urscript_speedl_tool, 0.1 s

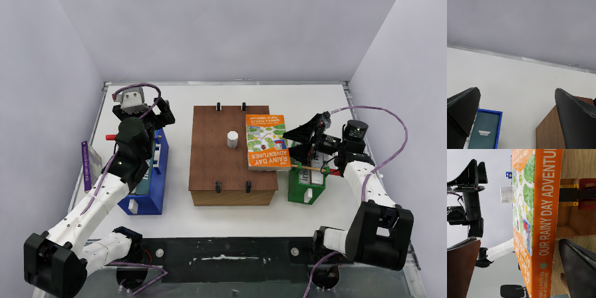R 204 719 452, -87 16 46, 18 98 -1, 86. L -214 634 532, -6 -1 100, 98 -21 6, 86. Camera 944, 0 86 51, 100 0 0

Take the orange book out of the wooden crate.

speedl(in_tool([-0.001, 0.001, 0.030, -0.02, 0.01, 0.02]), a=5) # right
rq_move(0) # right
speedl(in_tool([0.000, 0.000, 0.000, 0.00, 0.00, 0.00]), a=5) # left
rq_move(0) # left
